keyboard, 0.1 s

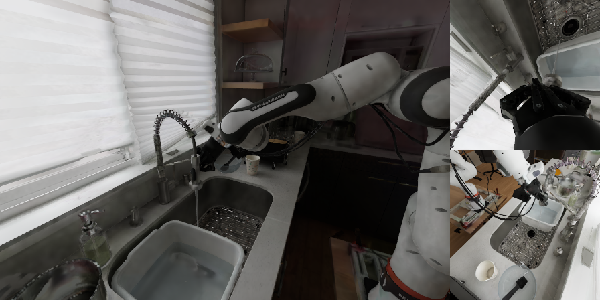R -124 339 638, -64 77 5, 48 44 -76, 0. Camera 548, 0 36 93, 100 0 0

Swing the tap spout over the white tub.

> a12 s11 e2
